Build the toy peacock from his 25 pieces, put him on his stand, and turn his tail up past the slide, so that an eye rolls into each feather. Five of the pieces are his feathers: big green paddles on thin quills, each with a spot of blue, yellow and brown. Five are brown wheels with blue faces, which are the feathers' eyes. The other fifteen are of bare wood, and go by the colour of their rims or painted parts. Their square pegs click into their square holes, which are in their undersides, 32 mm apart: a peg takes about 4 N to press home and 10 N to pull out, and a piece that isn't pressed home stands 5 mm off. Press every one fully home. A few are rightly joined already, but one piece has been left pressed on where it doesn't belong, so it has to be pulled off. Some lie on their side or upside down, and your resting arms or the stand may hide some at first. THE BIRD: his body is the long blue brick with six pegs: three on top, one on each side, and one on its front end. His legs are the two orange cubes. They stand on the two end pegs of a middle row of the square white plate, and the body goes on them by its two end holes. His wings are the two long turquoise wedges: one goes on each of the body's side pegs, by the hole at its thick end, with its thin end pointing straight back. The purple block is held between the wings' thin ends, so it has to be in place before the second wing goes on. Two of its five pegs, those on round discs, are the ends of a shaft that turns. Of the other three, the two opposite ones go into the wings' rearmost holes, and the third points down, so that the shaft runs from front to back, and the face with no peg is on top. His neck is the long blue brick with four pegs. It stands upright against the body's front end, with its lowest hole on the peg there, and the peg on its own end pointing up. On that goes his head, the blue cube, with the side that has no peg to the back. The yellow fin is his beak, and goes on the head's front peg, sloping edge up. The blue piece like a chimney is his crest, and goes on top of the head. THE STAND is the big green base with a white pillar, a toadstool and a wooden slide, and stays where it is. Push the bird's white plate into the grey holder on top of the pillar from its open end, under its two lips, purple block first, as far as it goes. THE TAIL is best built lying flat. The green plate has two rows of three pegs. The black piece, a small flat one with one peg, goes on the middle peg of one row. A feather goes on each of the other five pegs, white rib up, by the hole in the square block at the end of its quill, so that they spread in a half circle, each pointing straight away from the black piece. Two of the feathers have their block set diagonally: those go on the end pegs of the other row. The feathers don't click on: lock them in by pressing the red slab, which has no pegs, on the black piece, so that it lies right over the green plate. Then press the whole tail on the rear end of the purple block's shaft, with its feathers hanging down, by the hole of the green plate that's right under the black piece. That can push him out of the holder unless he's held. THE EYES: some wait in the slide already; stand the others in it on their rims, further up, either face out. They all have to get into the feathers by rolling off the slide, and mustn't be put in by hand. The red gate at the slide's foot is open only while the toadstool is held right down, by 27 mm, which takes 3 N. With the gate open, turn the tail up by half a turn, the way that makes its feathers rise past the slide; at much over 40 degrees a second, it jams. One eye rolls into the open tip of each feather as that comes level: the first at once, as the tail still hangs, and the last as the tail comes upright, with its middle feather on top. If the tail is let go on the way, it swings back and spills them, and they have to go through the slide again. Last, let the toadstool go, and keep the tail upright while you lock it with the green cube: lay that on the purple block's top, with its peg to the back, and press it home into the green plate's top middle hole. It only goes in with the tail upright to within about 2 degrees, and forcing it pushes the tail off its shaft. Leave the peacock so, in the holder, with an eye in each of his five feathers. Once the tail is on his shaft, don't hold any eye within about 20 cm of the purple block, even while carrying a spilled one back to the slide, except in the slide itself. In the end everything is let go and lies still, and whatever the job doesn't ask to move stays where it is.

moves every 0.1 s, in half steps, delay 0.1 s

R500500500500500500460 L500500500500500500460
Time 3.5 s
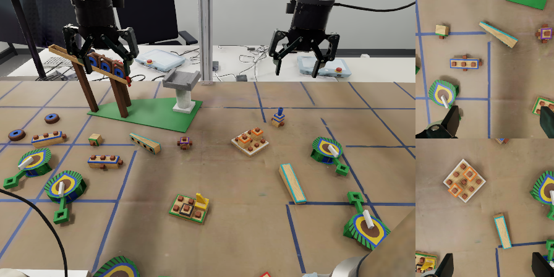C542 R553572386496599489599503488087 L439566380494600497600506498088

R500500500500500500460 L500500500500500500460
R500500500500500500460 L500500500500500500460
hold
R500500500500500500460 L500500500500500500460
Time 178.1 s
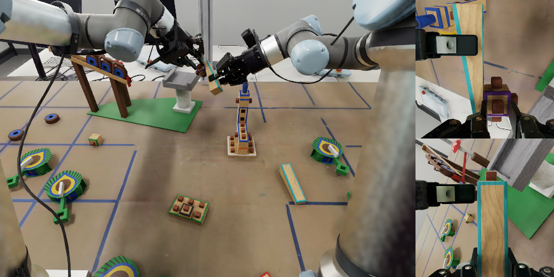C542 R500592422415553507551577538032 L491584436550578538415552506027

L486474486
L484474486
L488480490
L492486492
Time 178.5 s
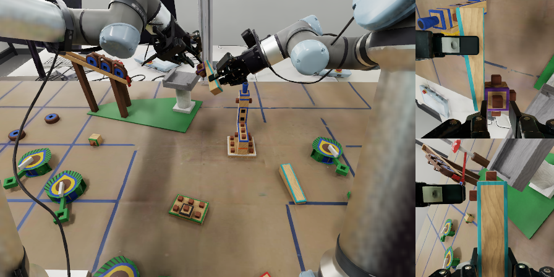C542 R500592422415553507551577538032 L490581435550578538415552506027

L496490496
L498494498
L500496498
hold
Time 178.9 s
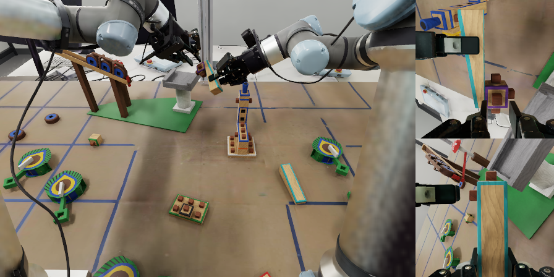C542 R500592422415553507551577538032 L489580434550578538415552506027

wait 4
L500502482496500502500
L501512432484502510500
L499524366470502518500
L492534304458504528500
L485538274454504533500
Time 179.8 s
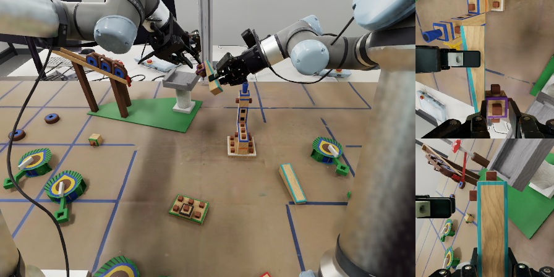C542 R500592422415553507551577538032 L489581425546583532412548503027

L482534294458504530500
L484524350470502522500
L487516406482502514500
L491510448490500508500
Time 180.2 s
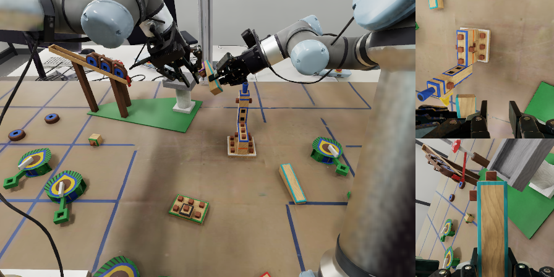C542 R500592422415553507551577538032 L487584402537591518407538497027

L496506474494500504500
L498504488
L500504494
L500504498
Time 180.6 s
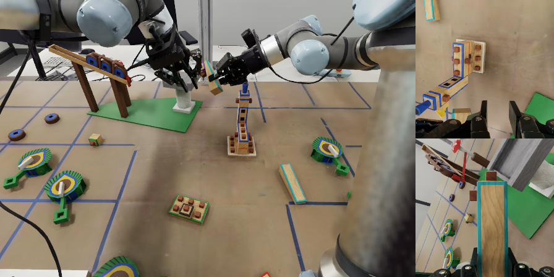C542 R500592422415553507551577538032 L487585399535592515407536497027

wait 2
L506510504502500502500
L526532514508502512500
L556562523516502524500
L594594533524502536500
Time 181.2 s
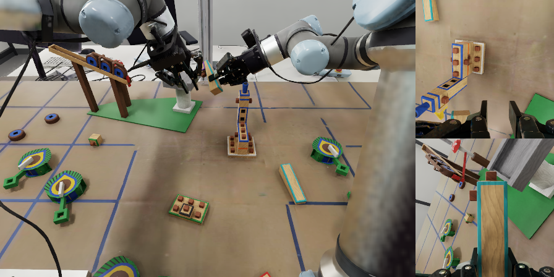C542 R500592422415553507551577538032 L488587399532593516406533497027

L632616537536502544500
L662626530547500547500
L682626516555500545500
L684614500556498539500
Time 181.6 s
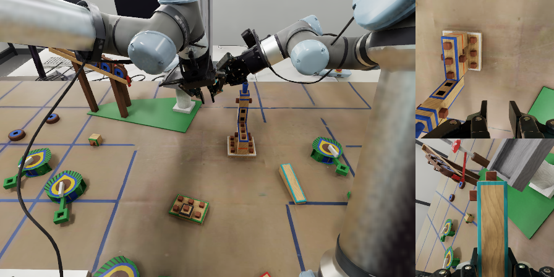C542 R500592422415553507551577538032 L507603404513593533401513502027

L670596484552498531500
L634570479542498522500
L592546481530498512500
L554526487518498506500
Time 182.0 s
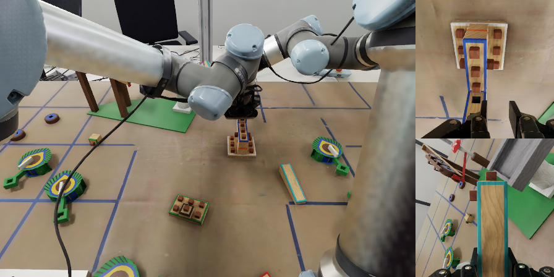C542 R500592422415553507551577538032 L524613402502587550400501503027

L528512494510500502500
L514506498
L508502502
L504502502
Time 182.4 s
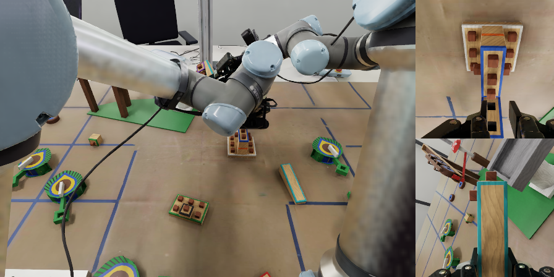C542 R500592422415553507551577538032 L526614401502585553400501502027

hold
hold
hold
hold
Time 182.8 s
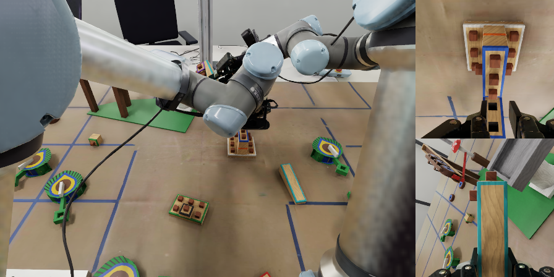C542 R500592422415553507551577538032 L527614401502585553400501503027

hold
L502508504502502500527
L506518506504502500527
L506528512504502500527
L506534514504502502527
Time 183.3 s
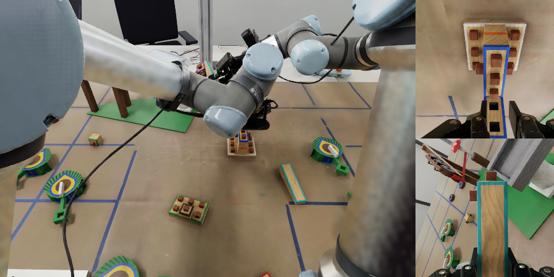C542 R500592422415553507551577538032 L527615402503584554400501503035

L504538516502502502519
L504538518
L502536522
L502536524
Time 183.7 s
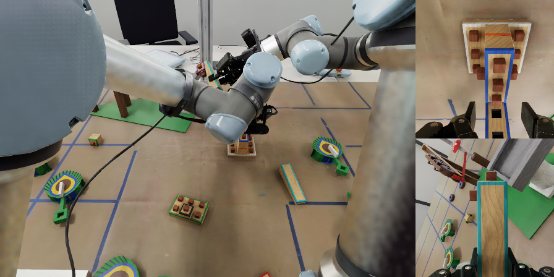C542 R500592422415553507551577538032 L528619404502584555400500504054

L500536524
L500538524
L500536524
L500536522
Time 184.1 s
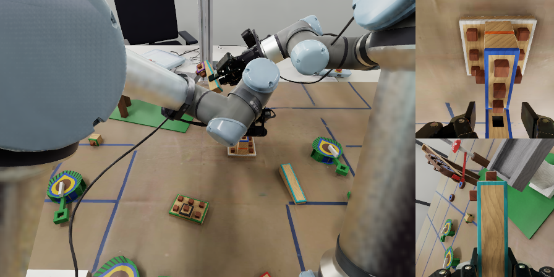C542 R500592422415553507551577538032 L528624407502584555400500504054

L500528518
L500526516
L500524514
L500520512
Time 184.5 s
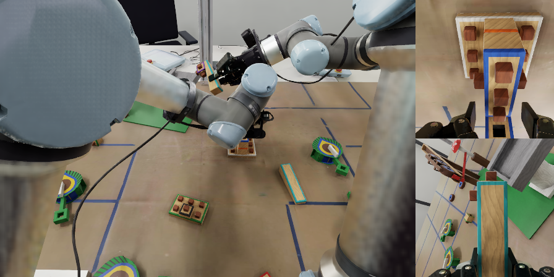C542 R500592422415553507551577538032 L528627409502584555400500504054

L500518512
L500512508500500500460
L500508506500500500460
L500504504500500500460
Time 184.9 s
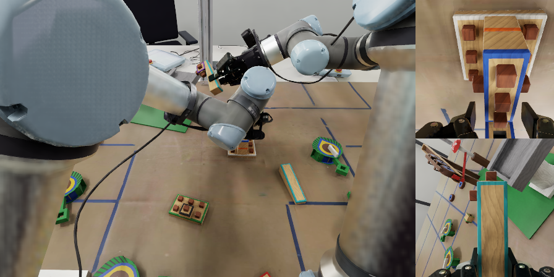C542 R500592422415553507551577538032 L528629410502584555400500504054

hold
L500500500500500500460
L500500500500500500468
L500500498500500500468
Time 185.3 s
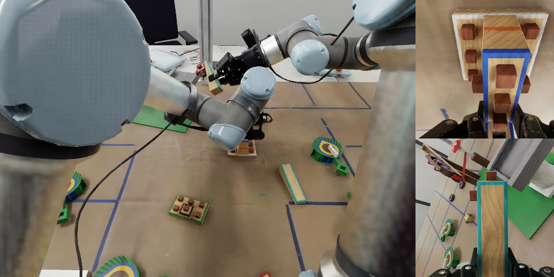C542 R500592422415553507551577538032 L528629410502584555400500504032

L500500498500500500468
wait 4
L500490500
L500482500
L500472500
L500464500
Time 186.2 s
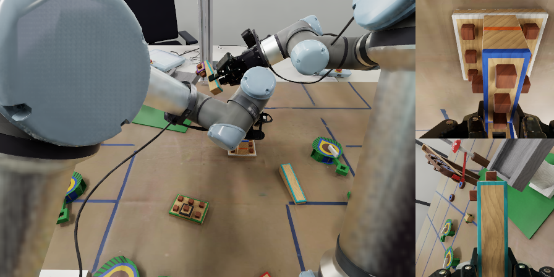C542 R500592422415553507551577538032 L528629410502584554400500504032

L500456502
L502454502
L502462502
L502472502
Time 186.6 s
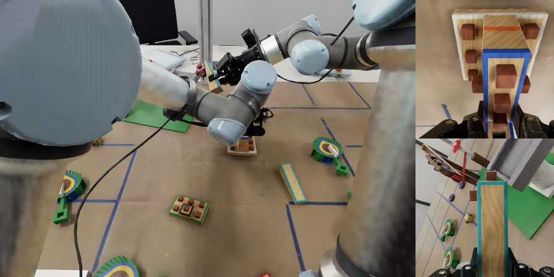C542 R500592422415553507551577538032 L528625410502584554400500505032

L502480502
L502486502
L502490502
L502494502
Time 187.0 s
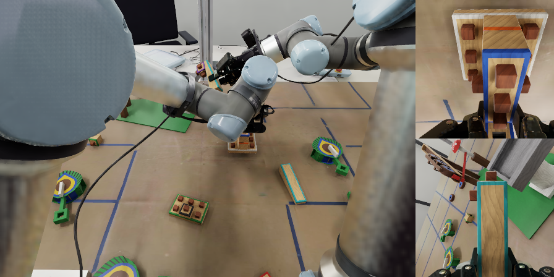C542 R500592422415553507551577538032 L528623410502584554400500505032

hold
hold
hold
L498504500
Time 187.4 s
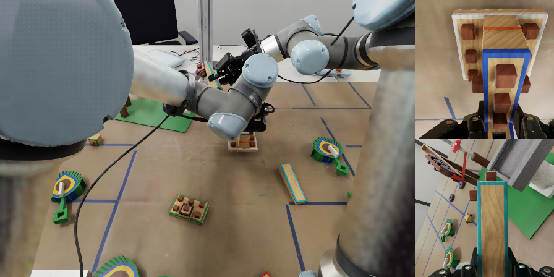C542 R500592422415553507551577538032 L528622410503584555400500504032

L498504500
L498504500
L498504500
L498504500
L498504500
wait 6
R504492510
R512470534502500498490
R527436566504500496490
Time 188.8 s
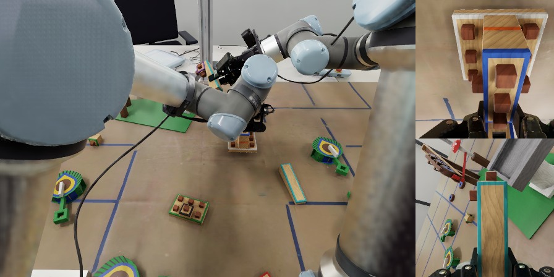C542 R501590423415553507551577538032 L528622410502584555400500504032

R541400596508498494490
R553366615510496492490
R561344619510496492490
R563336609510496490490
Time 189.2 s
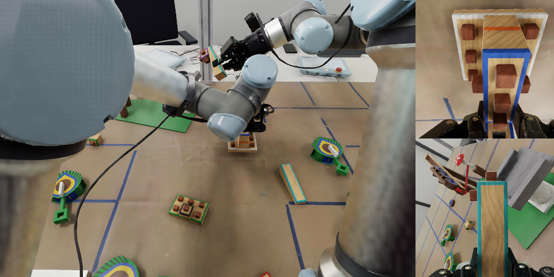C542 R506576436417555508553574542032 L528623410502584555400500504032

R559346589508496492490
R547376565506496492490
R532416540504498496490
R520450522
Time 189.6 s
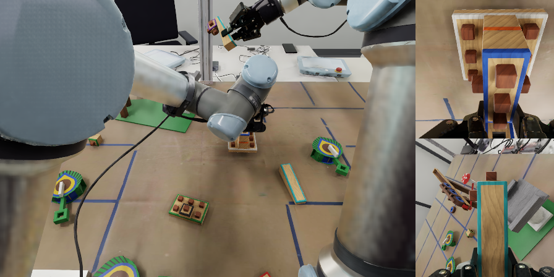C542 R512561444418557508554571544032 L528623410502584555400500505032

R512476512
R506490506
R504496504
hold
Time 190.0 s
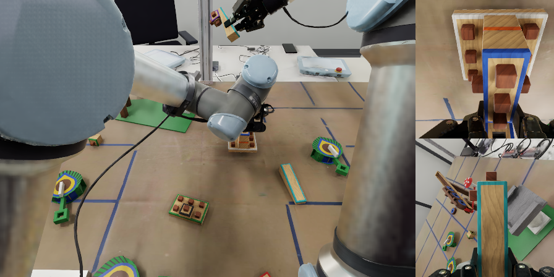C542 R513558446418557508554571545032 L528622410502584555400500505032

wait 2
R500504498
R504510498494504500490
R510518496486508500490
R518530494474514502490
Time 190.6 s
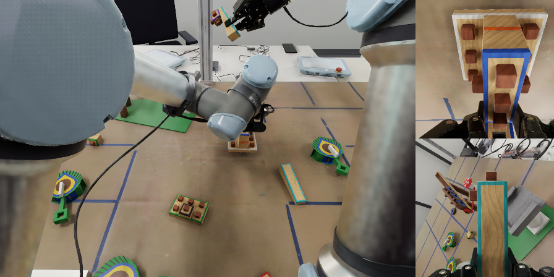C542 R513559446419558508555571544032 L528622410502584555400500505032

R528542490464520502490
R536554486452524503490
R544564484440530505490
R550574477430536505490
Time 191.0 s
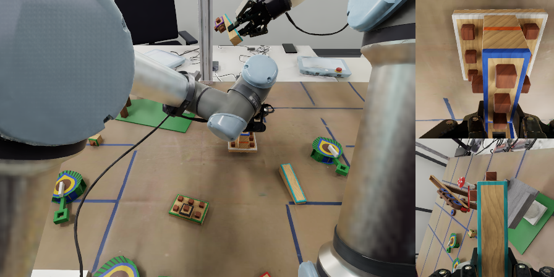C542 R518565445419558505557579524032 L528622410502584555400500504032

R556582473420542505490
R562588467412546505490
R566592461404550505490
R570596457398552505490
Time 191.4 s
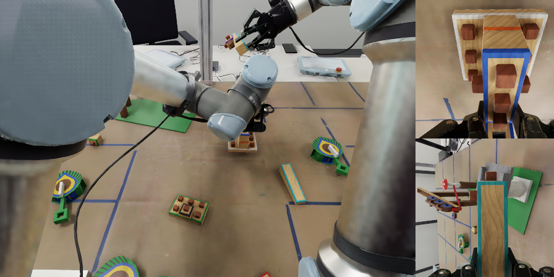C542 R524573442418557501557582490032 L528622410502584555400500504032

R571598451390556505490
R571598445384558505490
R571598437380558505490
R571596431376560503490
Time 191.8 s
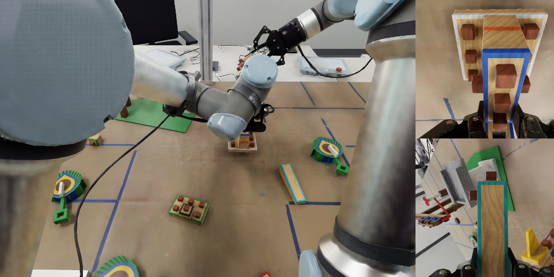C542 R533585436416554495547567443032 L528622410502584555400500504032

R569592427372560503490
R567588423370560503490
R565582419368558503490
R561576417366556503490
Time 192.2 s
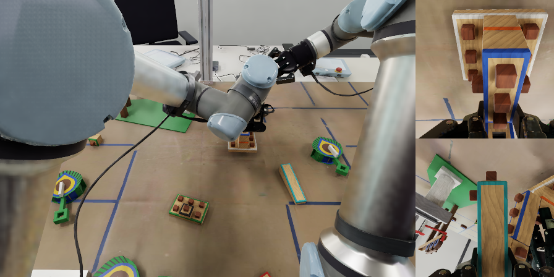C542 R541596427413548488527526407032 L528622410502584555400500504032

R557568415366554503490
R553562413366552501490
R549554413366548501490
R545548415368544503490
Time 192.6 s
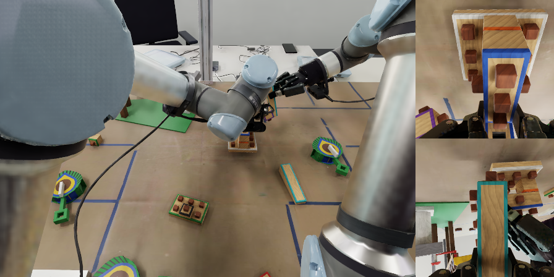C542 R548604417410539484505472404032 L528622410502584555400500504032

R541540418372542503490
R539534422376538503490
R535528426382534503490
R531522430388530505490
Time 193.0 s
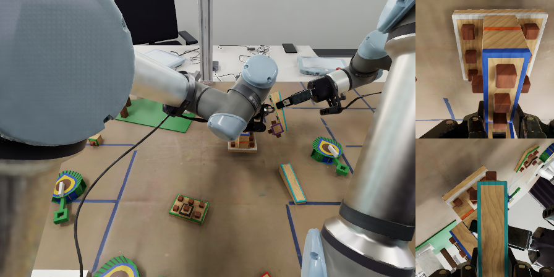C542 R553609407406529482491427432032 L528622410502584555400500504032

R527516434394526505490
R523512440402522505490
R519508446410520505490
R517506452420516505490
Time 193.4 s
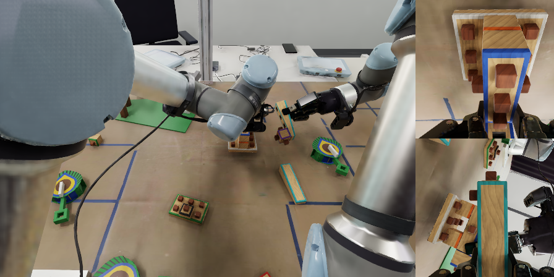C542 R557611399403518482487404474032 L528622410502584555400500504032

R514504458430514505490
R512502466442510505490
R510502472454508505490
R506500480466506502490
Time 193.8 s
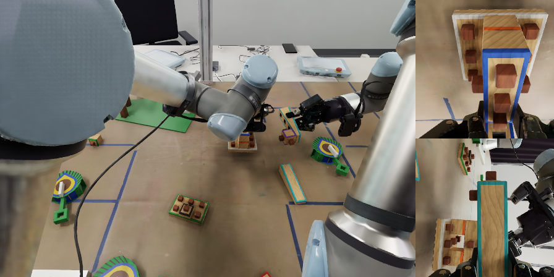C542 R558611395402512483488401497032 L528622410502584555400500504032

R504500486478504502490
R502500492486502500490
R500500496492500500490
hold
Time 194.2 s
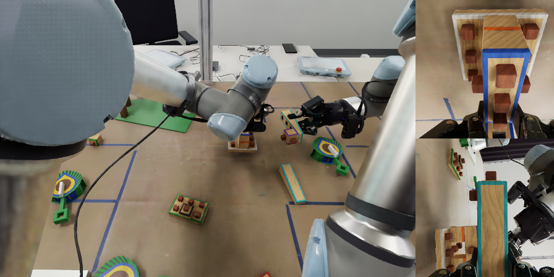C542 R559611394402510483489401506032 L528622410502584555400500504032

hold
hold
L512496500498496498490
L538484500494488492490
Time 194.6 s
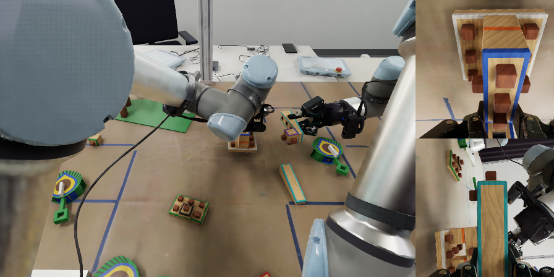C542 R559611393402510483489401508032 L528622410503584555400500504032

L570468497488476486490
L596454493484464482490
L604450485480460482490
L592454483482464484490
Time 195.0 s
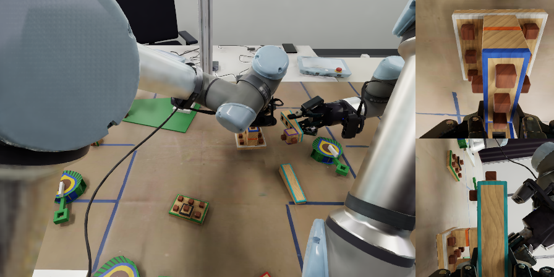C542 R559611394402510483489401508032 L537618410502586551400506494032

L564468485488474490490
L538482490492484494490
L520494494496492498490
L510500498
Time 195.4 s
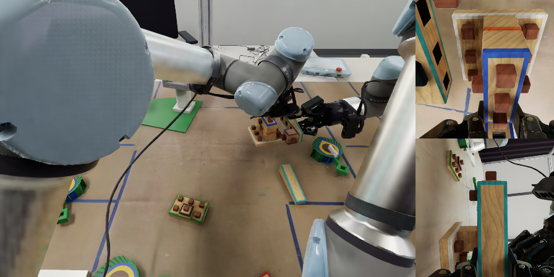C542 R559611394402510483489401507032 L544613408501588547402510483032

L504504498
L502504500
L500504500
L500504500
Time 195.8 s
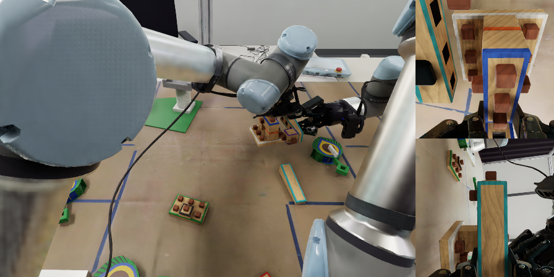C542 R559611394402510483489401507032 L545613408500589546402510482032

hold
hold
hold
hold
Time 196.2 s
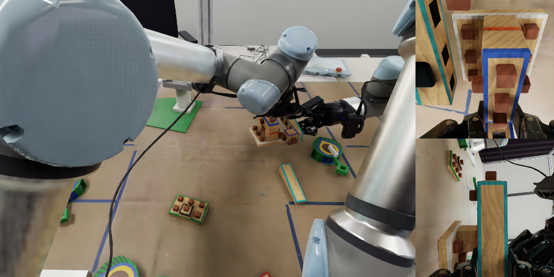C542 R559611394402510483489401507032 L545614408500589546402509482032

hold
L504498500
L508498498
L512496498500502500490
L514496498
L512496498
L510498498
L510498500
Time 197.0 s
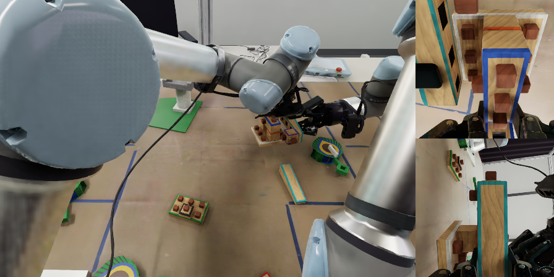C542 R559611394402510483489401507032 L546613408501589546402510483032

L510498500
L510498500502502500490
L510498500
L510498500
